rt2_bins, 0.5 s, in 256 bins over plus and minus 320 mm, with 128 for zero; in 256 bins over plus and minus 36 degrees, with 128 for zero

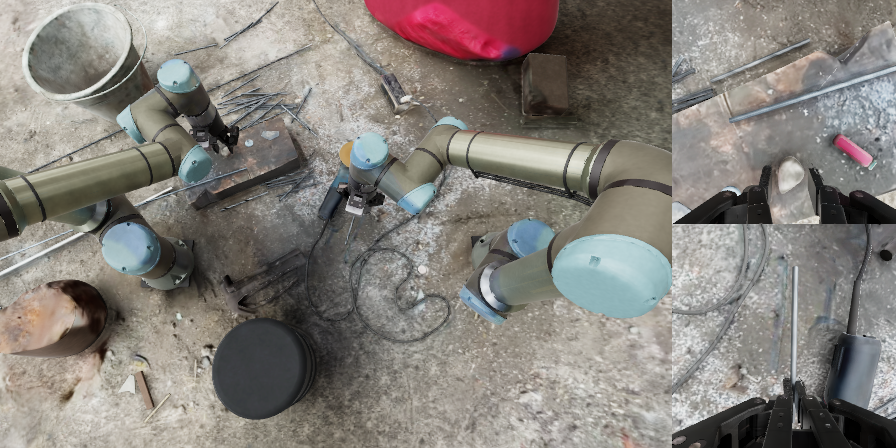R 151 -77 76, -2 4 -100, 31 95 3, 6. L 320 309 93, -3 -3 -100, -3 100 -3, 36. Camera -207 -18 1082, 28 0 -96, -1 -100 -1

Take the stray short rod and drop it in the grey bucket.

0 155 159 158 180 116 144 255 129 131 163 70 124 127 150
